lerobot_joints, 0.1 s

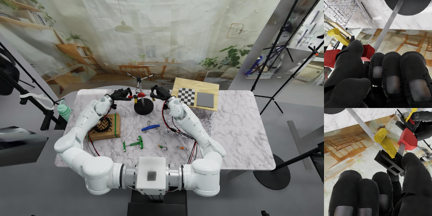R joints -54 -66 47 -87 -11 10 4, 572 43 315, 6 99 -9, -100 6 2, 16, tips 6 -129 191, 19 -145 184, 11 -119 113, 15 -111 103, 22 -114 97. L joints 37 -36 -24 -72 -6 -23 -5, 581 196 256, -5 -85 -53, 100 -6 0, 15, tips -22 144 197, -16 155 197, -11 118 119, -7 115 105, 2 117 92. Camera -141 -50 1289, 52 2 -85, 2 -100 -1
{"right_j1.pos": -54.5, "right_j2.pos": -66.4, "right_j3.pos": 47.1, "right_j4.pos": -87.4, "right_j5.pos": -10.8, "right_j6.pos": 10.1, "right_j7.pos": 4.4, "right_grip.pos": 18, "right_thumb_x.pos": 5.5, "right_thumb_y.pos": -128.6, "right_thumb_z.pos": 191.3, "right_index_x.pos": 19.5, "right_index_y.pos": -145.2, "right_index_z.pos": 184.2, "right_middle_x.pos": 10.6, "right_middle_y.pos": -119.1, "right_middle_z.pos": 113.5, "right_ring_x.pos": 14.7, "right_ring_y.pos": -111.2, "right_ring_z.pos": 102.9, "right_little_x.pos": 21.5, "right_little_y.pos": -114.4, "right_little_z.pos": 96.9, "left_j1.pos": 37.3, "left_j2.pos": -35.5, "left_j3.pos": -24.4, "left_j4.pos": -72.3, "left_j5.pos": -5.9, "left_j6.pos": -23.0, "left_j7.pos": -5.1, "left_grip.pos": 16, "left_thumb_x.pos": -21.6, "left_thumb_y.pos": 143.9, "left_thumb_z.pos": 197.2, "left_index_x.pos": -16.2, "left_index_y.pos": 155.4, "left_index_z.pos": 196.9, "left_middle_x.pos": -11.2, "left_middle_y.pos": 118.1, "left_middle_z.pos": 118.9, "left_ring_x.pos": -7.2, "left_ring_y.pos": 114.5, "left_ring_z.pos": 105.3, "left_little_x.pos": 1.9, "left_little_y.pos": 117.3, "left_little_z.pos": 92.1}

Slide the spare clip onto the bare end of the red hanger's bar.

{"right_j1.pos": -54.2, "right_j2.pos": -67.4, "right_j3.pos": 46.6, "right_j4.pos": -86.6, "right_j5.pos": -11.3, "right_j6.pos": 10.2, "right_j7.pos": 4.0, "right_grip.pos": 0, "right_thumb_x.pos": 5.4, "right_thumb_y.pos": -128.7, "right_thumb_z.pos": 191.3, "right_index_x.pos": 19.5, "right_index_y.pos": -145.3, "right_index_z.pos": 184.2, "right_middle_x.pos": 10.6, "right_middle_y.pos": -119.1, "right_middle_z.pos": 113.5, "right_ring_x.pos": 14.7, "right_ring_y.pos": -111.2, "right_ring_z.pos": 102.9, "right_little_x.pos": 20.8, "right_little_y.pos": -114.9, "right_little_z.pos": 96.2, "left_j1.pos": 37.3, "left_j2.pos": -35.5, "left_j3.pos": -24.4, "left_j4.pos": -72.3, "left_j5.pos": -5.9, "left_j6.pos": -23.0, "left_j7.pos": -5.1, "left_grip.pos": 3, "left_thumb_x.pos": -21.6, "left_thumb_y.pos": 144.1, "left_thumb_z.pos": 197.1, "left_index_x.pos": -16.2, "left_index_y.pos": 155.5, "left_index_z.pos": 196.9, "left_middle_x.pos": -11.2, "left_middle_y.pos": 118.1, "left_middle_z.pos": 118.9, "left_ring_x.pos": -7.2, "left_ring_y.pos": 114.5, "left_ring_z.pos": 105.3, "left_little_x.pos": 1.9, "left_little_y.pos": 117.3, "left_little_z.pos": 92.1}
